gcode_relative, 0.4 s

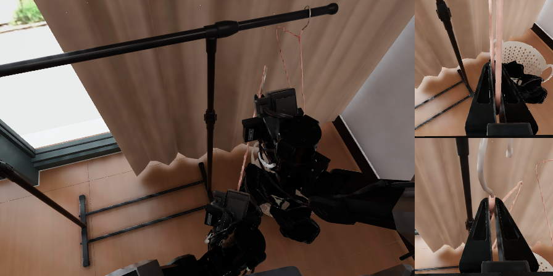R 401 -173 541, 99 1 -14, 2 -100 4, 5. L 262 -104 379, 83 -41 -39, -44 -90 0, 3. Camera 75 3 1001, 49 -10 -87, -20 -98 0

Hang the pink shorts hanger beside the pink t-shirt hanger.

T1 G91 G1 X0.5 Y0.3 Z0.7 A0.1 B-0.1 C0.1 S0.0
T2 G91 G1 X0.0 Y0.0 Z0.0 A0.1 B0.0 C-0.1 S27.8
